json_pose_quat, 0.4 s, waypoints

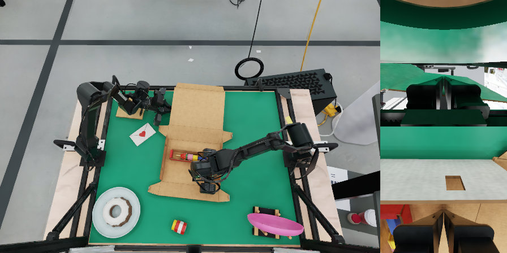R -77 -42 17, 2 28 -96, -100 9 0, 0. L 234 100 35, -8 -94 -32, 100 -8 0, 0. Camera -284 9 1012, 40 1 -91, 1 -100 -1
{"right": {"position": [-0.077, -0.042, 0.017], "rotation": [0.106, -0.669, 0.729, 0.097], "gripper": 0.000}, "left": {"position": [0.234, 0.100, 0.035], "rotation": [0.393, 0.597, 0.553, -0.428], "gripper": 0.000}}

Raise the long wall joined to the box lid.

{"right": {"position": [-0.076, -0.044, 0.013], "rotation": [0.102, -0.671, 0.729, 0.090]}, "left": {"position": [0.225, 0.098, 0.059], "rotation": [0.411, 0.582, 0.539, -0.449]}}
